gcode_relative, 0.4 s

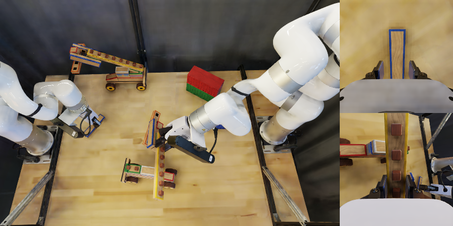R -101 -29 213, -18 70 -69, 23 71 67, 31. L 83 302 43, 0 -1 -100, 59 81 -1, 49. Camera -350 -63 988, 44 0 -90, -4 -100 -2

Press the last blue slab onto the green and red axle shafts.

T1 G91 G1 X0.0 Y0.0 Z0.0 A0.0 B0.0 C0.0 S19.3
T2 G91 G1 X0.3 Y-0.4 Z-4.5 A-0.1 B0.0 C-0.1 S49.9
